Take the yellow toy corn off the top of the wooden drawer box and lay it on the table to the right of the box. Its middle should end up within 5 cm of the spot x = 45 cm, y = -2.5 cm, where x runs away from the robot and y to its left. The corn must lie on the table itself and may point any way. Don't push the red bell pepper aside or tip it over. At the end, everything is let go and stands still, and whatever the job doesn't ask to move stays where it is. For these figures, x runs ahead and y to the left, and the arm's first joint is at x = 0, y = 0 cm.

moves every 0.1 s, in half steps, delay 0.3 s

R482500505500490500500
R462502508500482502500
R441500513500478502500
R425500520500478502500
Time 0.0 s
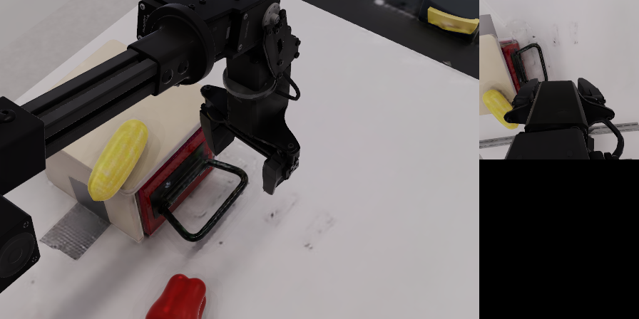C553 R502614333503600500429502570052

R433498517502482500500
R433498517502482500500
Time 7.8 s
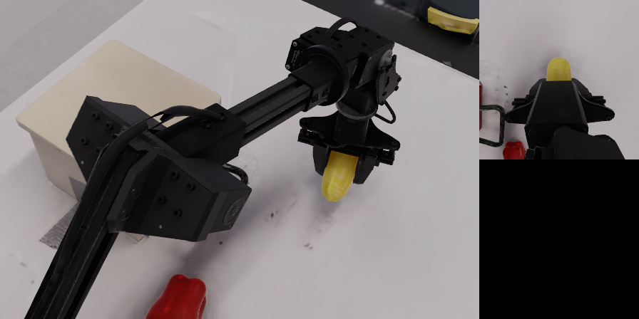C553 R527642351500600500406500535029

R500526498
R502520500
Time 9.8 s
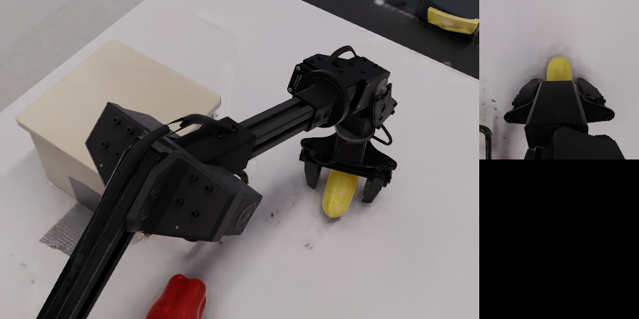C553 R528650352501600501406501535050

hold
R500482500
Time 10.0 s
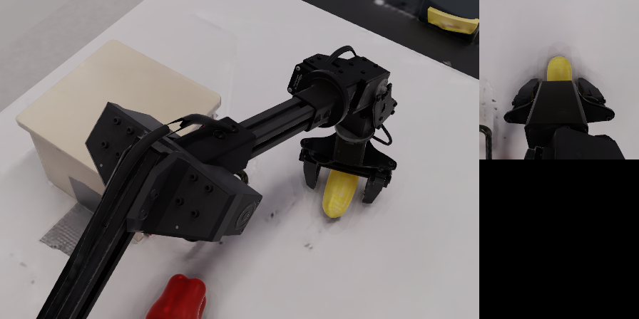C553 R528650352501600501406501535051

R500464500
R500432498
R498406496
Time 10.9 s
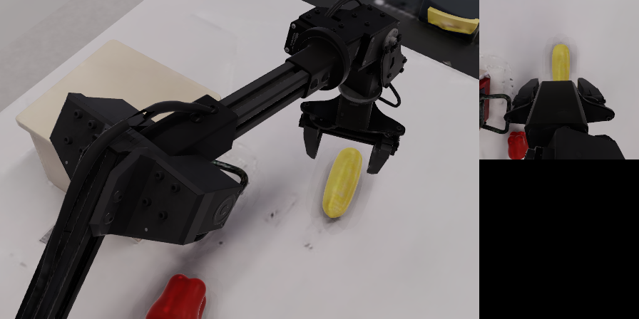C553 R527633351501600501406500535051

hold
hold
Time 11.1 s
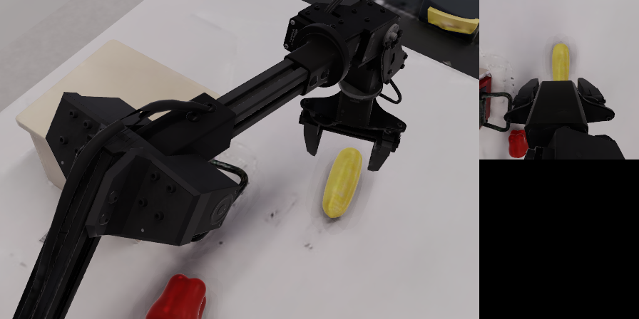C553 R527632351501600501406500535051

hold
hold
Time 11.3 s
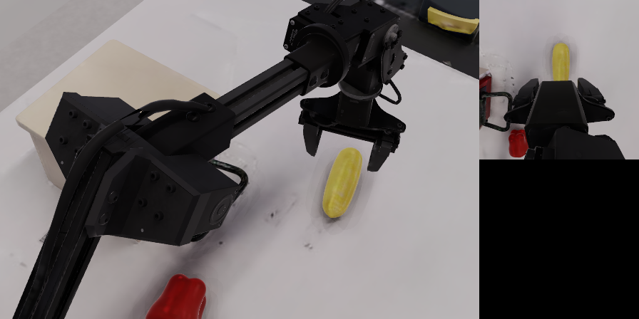C553 R527632350501600501406500535051

hold
hold
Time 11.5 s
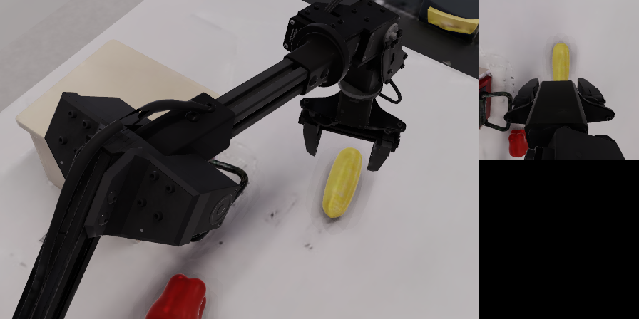C553 R527632350501600501406500535051

hold
hold
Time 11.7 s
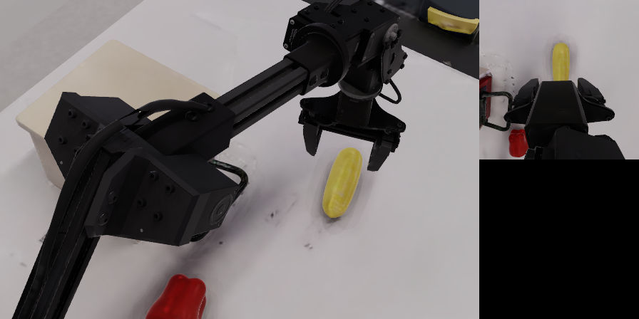C553 R527632350501600501406500535051

hold
hold
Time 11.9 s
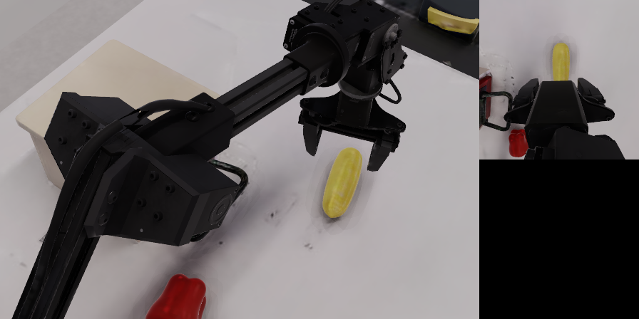C553 R527632350501600501406500535051

hold
hold
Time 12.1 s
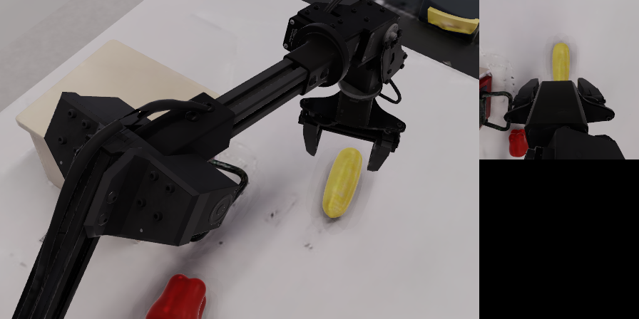C553 R527632350501600501406500535051

hold
hold
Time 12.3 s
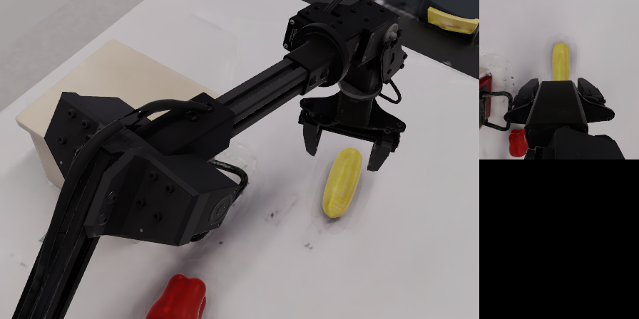C553 R527632350501600501406500535051

done
